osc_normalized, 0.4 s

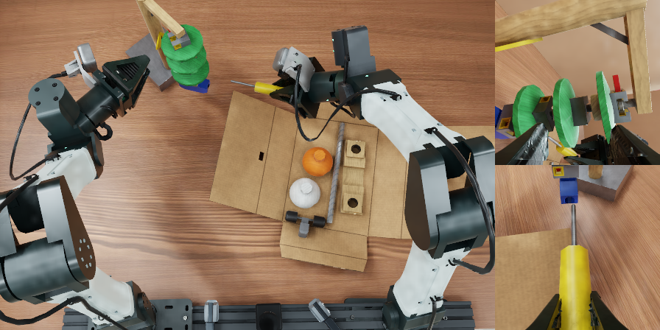R 439 -25 117, 25 80 -54, 95 -30 -1, 20. L 449 228 204, 75 -65 -10, -10 -26 96, 36. Camera 20 2 890, 32 4 -95, -1 -100 -5

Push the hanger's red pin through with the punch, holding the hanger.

[0.006, -0.009, -0.001, 0.005, 0.006, -0.008, 1.00, -0.109, -0.012, -0.144, 0.393, -0.183, 0.084, 0.23]
